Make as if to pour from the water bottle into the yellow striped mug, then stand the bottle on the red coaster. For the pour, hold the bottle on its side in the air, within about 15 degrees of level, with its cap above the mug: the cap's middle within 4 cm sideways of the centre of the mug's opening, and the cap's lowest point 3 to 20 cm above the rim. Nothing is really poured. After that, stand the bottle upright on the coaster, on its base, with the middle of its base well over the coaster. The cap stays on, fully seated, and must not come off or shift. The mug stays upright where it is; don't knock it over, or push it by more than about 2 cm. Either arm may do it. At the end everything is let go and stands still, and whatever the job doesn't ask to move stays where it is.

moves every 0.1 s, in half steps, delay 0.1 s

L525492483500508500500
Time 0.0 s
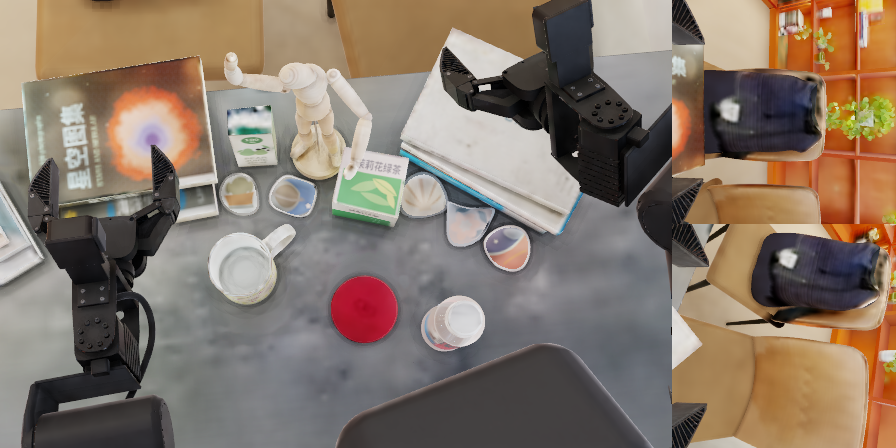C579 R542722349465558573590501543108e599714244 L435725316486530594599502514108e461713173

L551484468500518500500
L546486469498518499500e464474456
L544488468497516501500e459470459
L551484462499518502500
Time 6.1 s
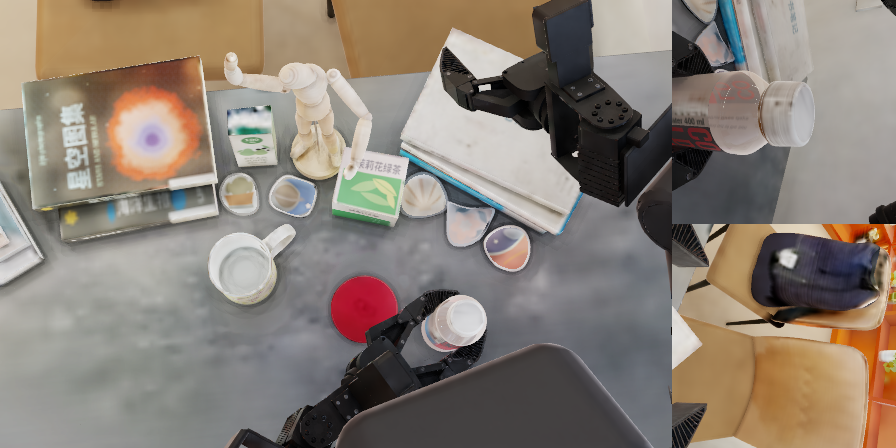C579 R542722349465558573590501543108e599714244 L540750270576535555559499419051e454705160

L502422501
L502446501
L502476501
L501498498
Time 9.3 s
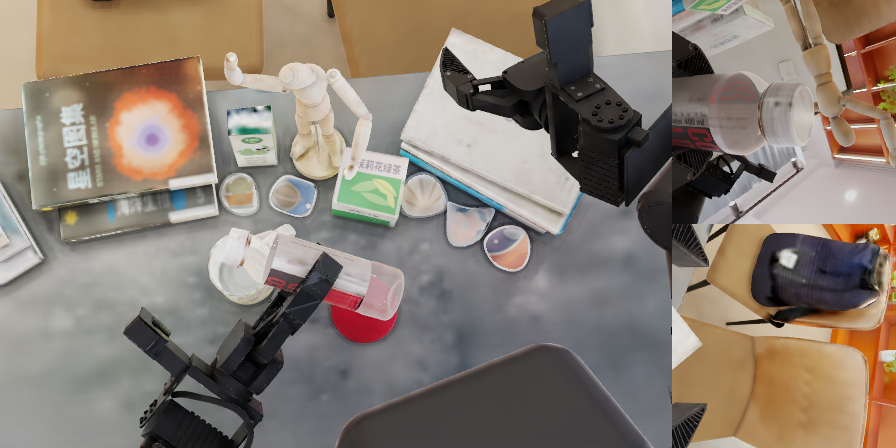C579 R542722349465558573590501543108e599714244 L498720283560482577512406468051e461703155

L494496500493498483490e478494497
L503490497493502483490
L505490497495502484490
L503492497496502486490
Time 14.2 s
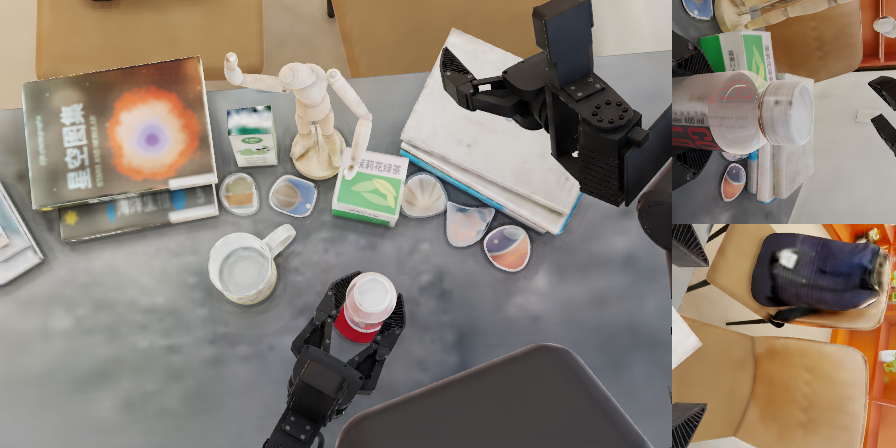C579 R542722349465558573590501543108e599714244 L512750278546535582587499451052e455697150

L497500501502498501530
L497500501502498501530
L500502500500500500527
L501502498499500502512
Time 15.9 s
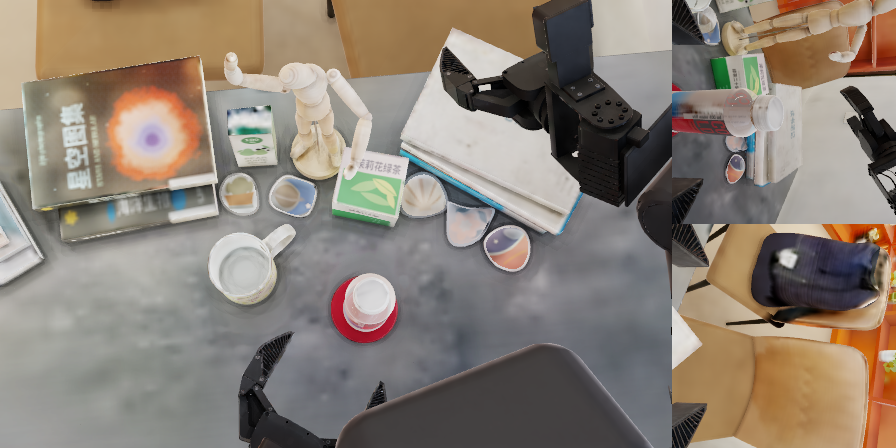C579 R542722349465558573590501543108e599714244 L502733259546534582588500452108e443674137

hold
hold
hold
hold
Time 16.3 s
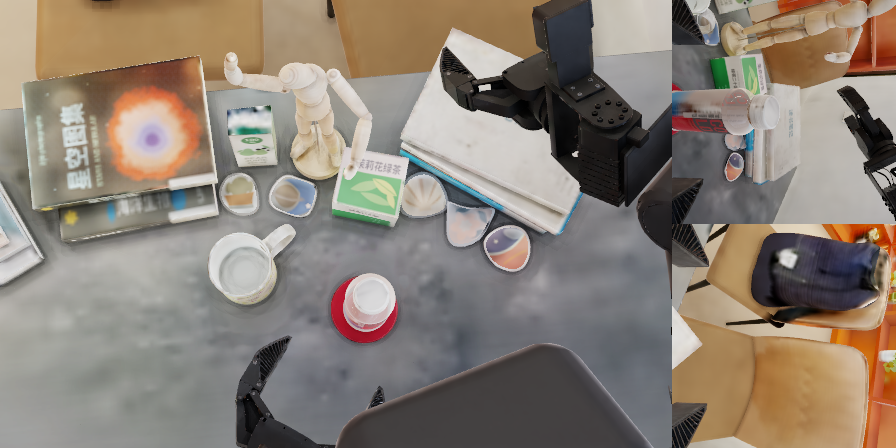C579 R542722349465558573590501543108e599714244 L502733259545534582588500452108e442672137

hold
hold
hold
hold
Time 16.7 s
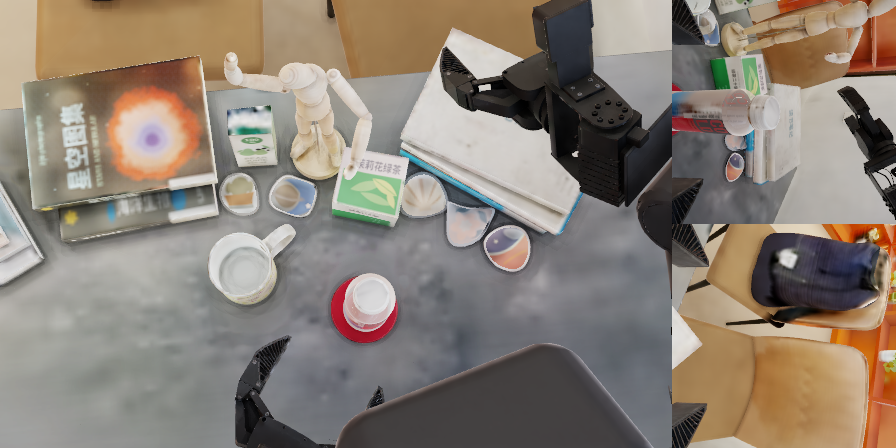C579 R542722349465558573590501543108e599714244 L502733259545534582588500452108e442672137

hold
hold
hold
hold
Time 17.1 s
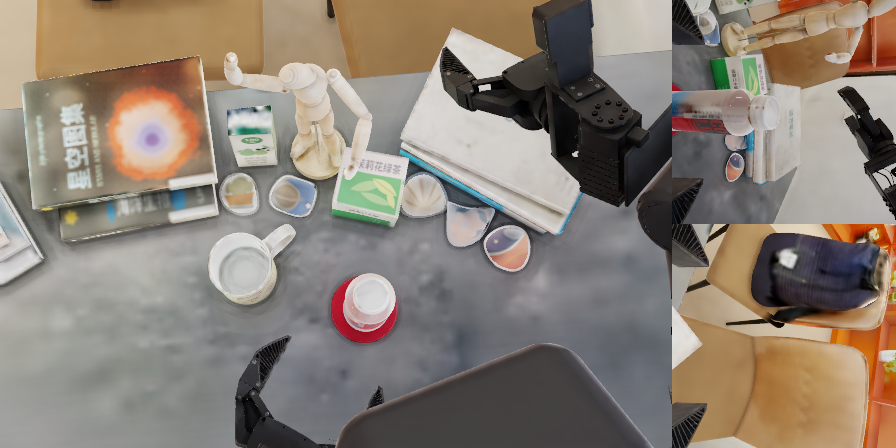C579 R542722349465558573590501543108e599714244 L502733259545534582588500452108e442672137

hold
hold
hold
hold
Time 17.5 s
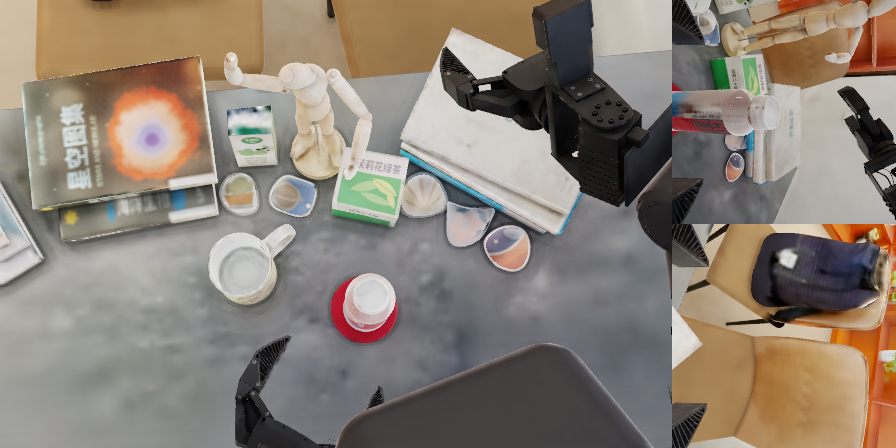C579 R542722349465558573590501543108e599714244 L502733259545534582588500452108e442672137

done
